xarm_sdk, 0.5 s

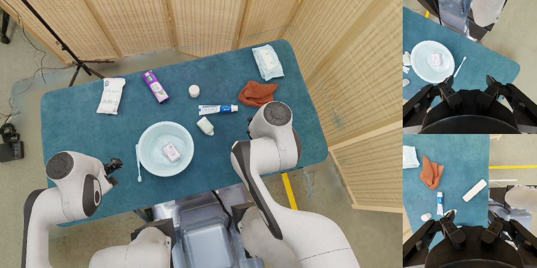R 330 -249 315, 1 -3 -100, -100 -1 -1, 85. L 304 308 294, 0 0 -100, -47 88 0, 85. Camera 169 -19 1227, 23 -4 -97, -19 -98 0
right.set_servo_cartesian([330.5, -249.1, 315.2, -179.4, -1.4, -89.4])
right.set_gripper_position(850)
left.set_servo_cartesian([303.8, 308.5, 294.1, -179.8, 0.1, -152.1])
left.set_gripper_position(850)

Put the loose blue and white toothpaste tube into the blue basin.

right.set_servo_cartesian([427.3, -228.2, 285.1, -179.5, -0.7, -92.7])
left.set_servo_cartesian([303.9, 308.5, 294.4, -179.8, 0.2, -152.1])
